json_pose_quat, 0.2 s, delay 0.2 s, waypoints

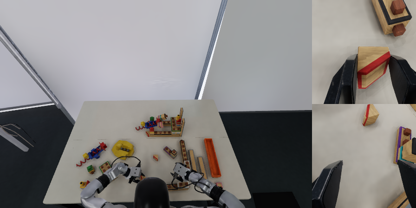R 253 -129 101, 57 58 -58, 81 -53 26, 56. L 220 60 40, -17 -73 -66, -97 24 -2, 31. Camera -64 -9 1015, 67 -3 -74, -4 -100 0
{"right": {"position": [0.253, -0.129, 0.101], "rotation": [0.103, -0.754, -0.473, -0.444], "gripper": 0.056}, "left": {"position": [0.220, 0.060, 0.040], "rotation": [0.318, 0.557, -0.722, 0.261], "gripper": 0.031}}

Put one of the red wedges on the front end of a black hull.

{"right": {"position": [0.188, -0.091, 0.074], "rotation": [0.180, -0.697, -0.648, -0.247], "gripper": 0.055}, "left": {"position": [0.176, 0.057, 0.039], "rotation": [0.423, 0.570, -0.569, 0.415], "gripper": 0.019}}
